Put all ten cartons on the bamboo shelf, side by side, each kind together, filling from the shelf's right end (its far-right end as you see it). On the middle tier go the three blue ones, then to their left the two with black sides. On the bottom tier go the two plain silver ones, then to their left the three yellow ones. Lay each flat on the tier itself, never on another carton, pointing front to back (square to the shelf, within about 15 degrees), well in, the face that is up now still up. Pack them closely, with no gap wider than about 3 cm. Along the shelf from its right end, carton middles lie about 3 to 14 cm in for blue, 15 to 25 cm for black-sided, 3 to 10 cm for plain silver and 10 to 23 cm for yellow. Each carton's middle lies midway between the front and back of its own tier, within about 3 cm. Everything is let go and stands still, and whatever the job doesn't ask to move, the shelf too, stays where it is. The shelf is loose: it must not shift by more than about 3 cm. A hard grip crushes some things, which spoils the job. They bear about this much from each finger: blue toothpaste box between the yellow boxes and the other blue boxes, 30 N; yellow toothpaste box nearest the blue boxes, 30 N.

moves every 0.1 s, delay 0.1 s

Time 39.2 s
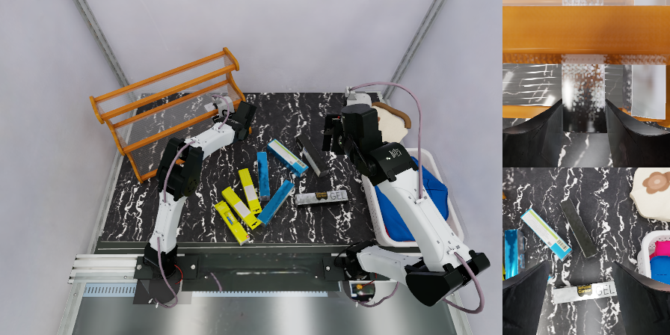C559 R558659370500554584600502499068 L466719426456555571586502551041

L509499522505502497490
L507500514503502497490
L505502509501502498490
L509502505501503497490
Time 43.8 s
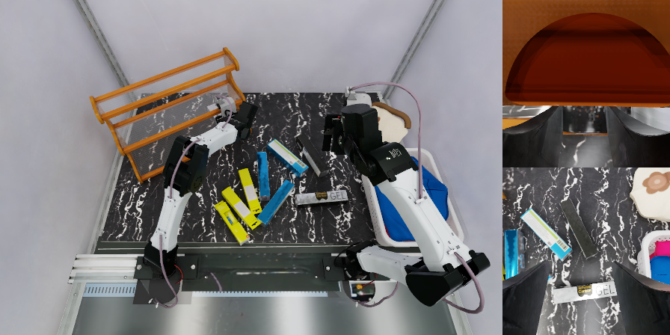C559 R558659370500554584600502499068 L468724429457556570586503550041

L510490498500505496490
L510490498500505496490
L510490498500505496490
L509490498501504496490
L507490499501503497490
L506491501501502498490
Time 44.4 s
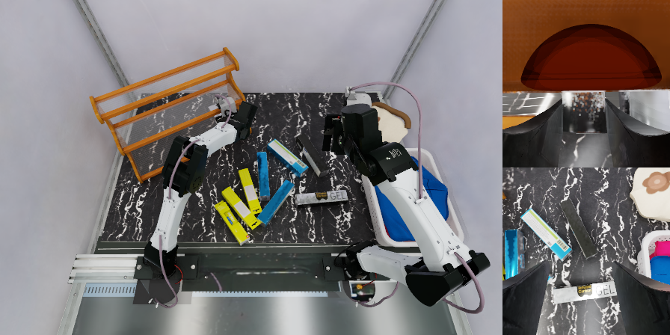C559 R558659370500554584600502499068 L469724428460558571588502548041

L505492502
L504492502
L504492502
L504492502
L504492502
L504492502
L504492502
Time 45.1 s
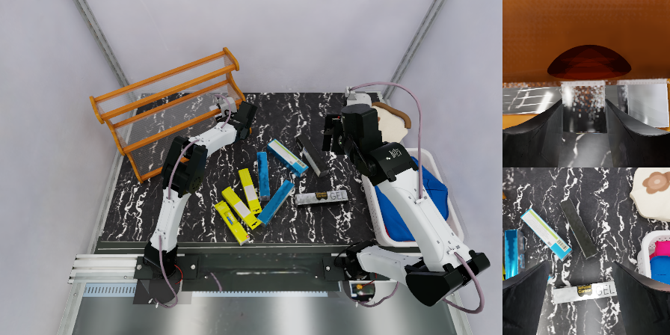C559 R558659370500554584600502499068 L469724428461559571588501547041

L503492502
L501493503
L500493503
L500493503
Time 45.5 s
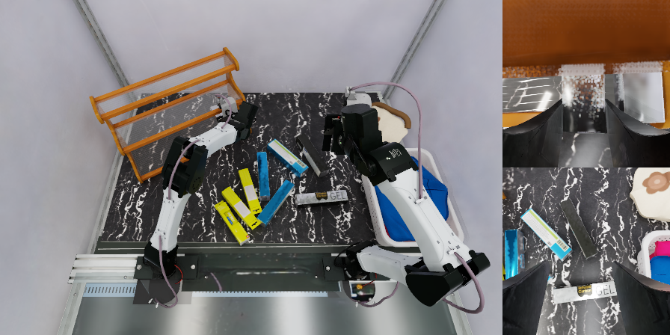C559 R558659370500554584600502499068 L470724428462559571589501546041

L500493503
L500493503
L500493503
L500493503
L500493503
L499493503
L499493503
L498494503503499500490
L498494503503498500490
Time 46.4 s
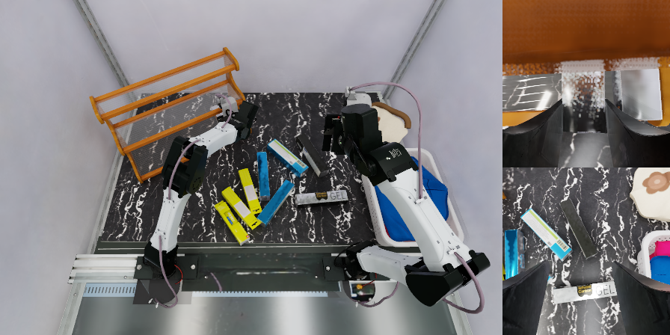C559 R558659370500554584600502499068 L471724428463560571589501546041

L497494503503498500490
L497494503503498500490
L495505503500499500490
L492515502498499500490
L495510502499500500490
L500505502500500499490
L500505502
L500505502
L499505503
L499505503
L499505503
L499505502
L499505502
L499505502
L499505502
L499505502
L499505502
L500505502
L500505502
L499505502
L499505501
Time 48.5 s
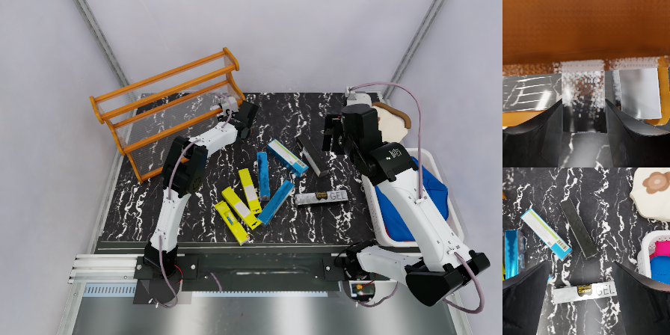C559 R558659370500554584600502499068 L471723428464560571589500545041

L499505501
L498505501
L498505501
L498505501500500500514
L498505501500500500506
L498505501
L496506499
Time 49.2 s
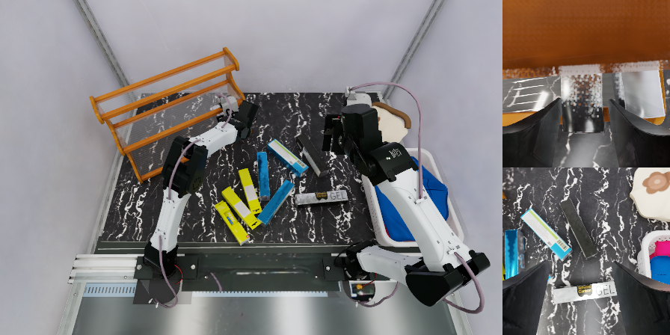C559 R558659370500554584600502499068 L472723429465560572590498544049

L495507498
L495507498
L495507498
R498511495496507501492 L493496494497499503500
R496521489492513501492 L491485489495499504500
R486534482487519502494 L493476486495498503500
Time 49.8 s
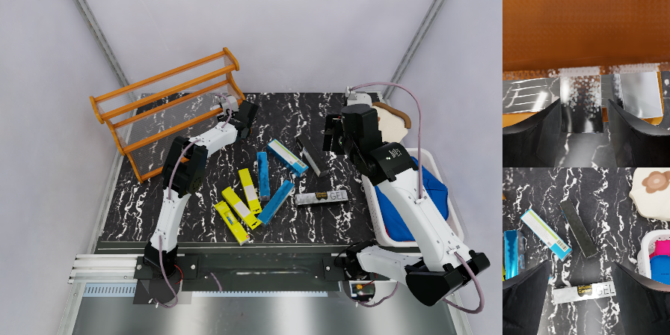C559 R558659370502555584600502496064 L472723429465560572590498544047

R477542477484521503500 L497467484497497502500
R470548473482523504500 L504467474499499502500
R468548472483525504500 L509471465499501502500
R465549470483525505500 L506475468503510502500
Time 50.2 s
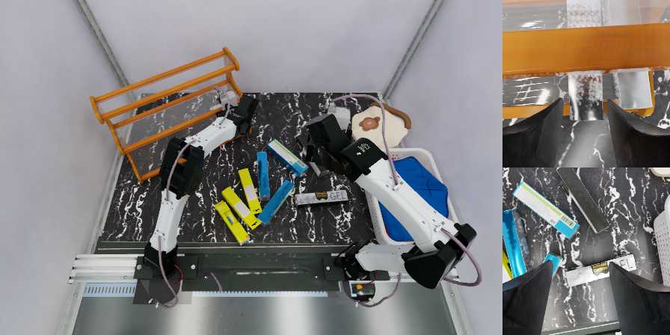C559 R547673364511568572599502483061 L473715426466561572590498544047

R463551469482525506500 L499480475506518503500
R461553467481526508500 L484481478510526504500
R459553465481526509500 L477474482515531504500
R455552463480525510500 L474474481517530503506
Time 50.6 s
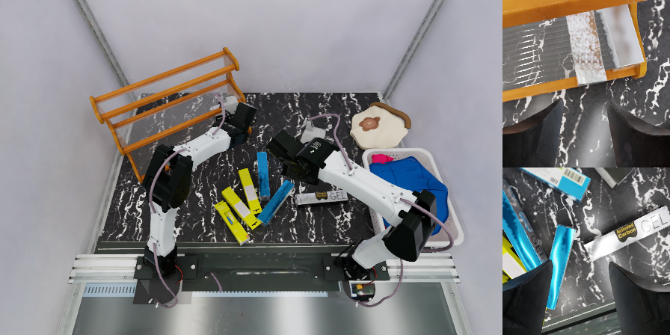C559 R533690356521581555593501464061 L473709415478558579596498528047

R453550462480525510500 L477473482517529502506
R459548468483521509500 L483481486514521502520
R466548473486517507500 L486493487508515502516
R483538479491512503500 L491501494505508503511
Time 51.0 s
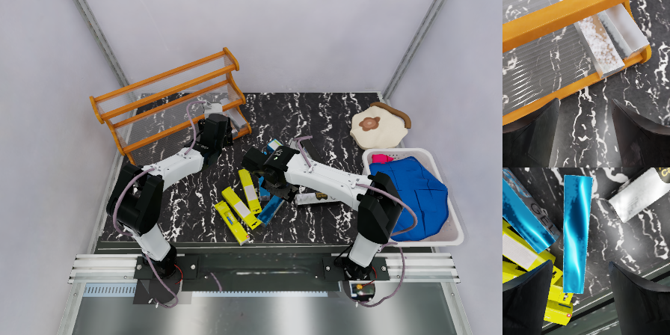C559 R518707348522591536585500447061 L464701408498546589600497504062

R495533483493507500500 L494506498502503503500
R500517490497503500500 L496507501501500503500
R499504497499501501500 L496508500
R498498499 L496510499
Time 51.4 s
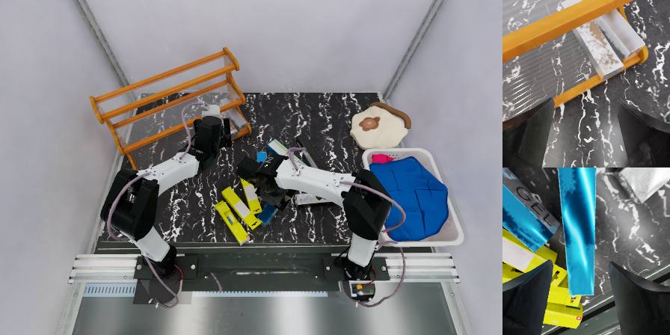C559 R514715345521593531581501441061 L463700407501542591600498499067

R501498498 L496510498
R503498496 L495511498
R503498496 L495511498498499502500
R504498495 L495511498498499502500
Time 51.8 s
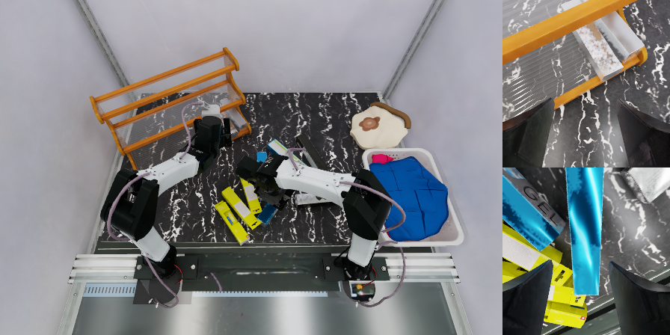C559 R513715346519593532581503441061 L463699407502542591600498499067

R504498495 L495511498498499502500
R504498495 L495511498498499502500
R504498495 L496511498498499502500
R504498495 L496511498
R504498495 L496510498
R504498496 L496509499
R504498496 L496509499
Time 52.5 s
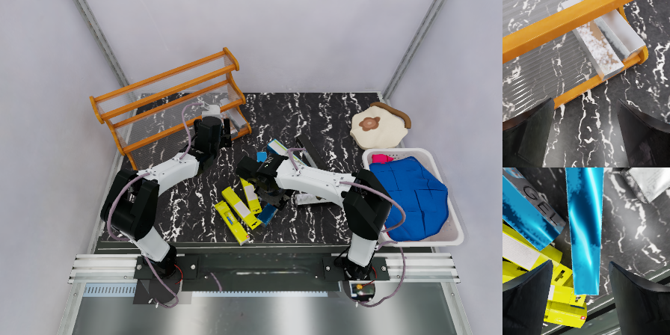C559 R513715346519593531581503441061 L463700407502542591600498499067

R503498497 L496509499
R502499497 L496509499
R502498498 L496509499
R502498498 L496509499
